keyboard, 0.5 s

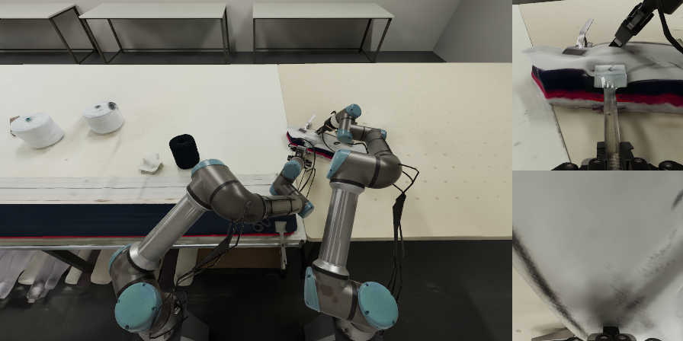R 382 880 1083, -37 82 45, -76 1 -64, 0. L 256 882 857, 33 56 76, 92 -1 -40, 17. Camera 940, 0 75 66, 100 0 0

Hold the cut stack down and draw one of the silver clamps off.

L> x17
